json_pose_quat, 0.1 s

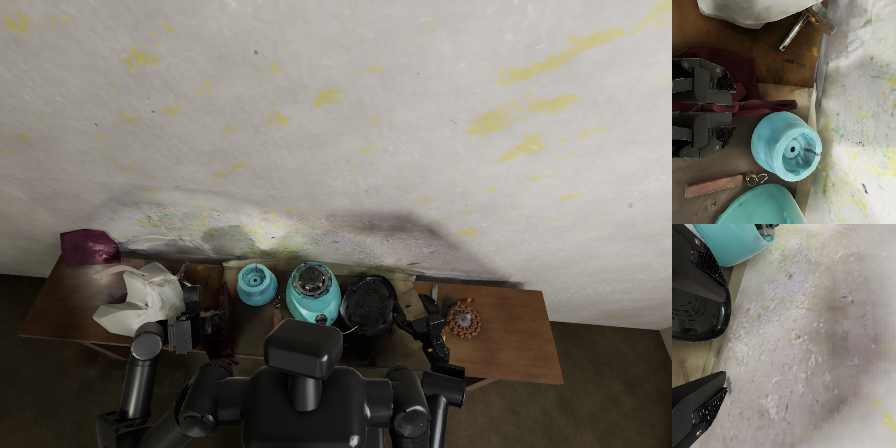R 373 -323 188, 92 28 -26, 28 -96 -1, 82. L 309 342 164, 53 -7 -84, 3 -99 10, 9. Camera -85 -45 1393, 53 -2 -85, 1 -100 2
{"right": {"position": [0.373, -0.323, 0.188], "rotation": [0.092, -0.786, -0.111, -0.601], "gripper": 0.082}, "left": {"position": [0.309, 0.342, 0.164], "rotation": [0.043, 0.960, 0.031, 0.277], "gripper": 0.009}}

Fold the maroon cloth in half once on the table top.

{"left": {"position": [0.312, 0.374, 0.151], "rotation": [0.037, 0.960, 0.025, 0.276], "gripper": 0.000}}
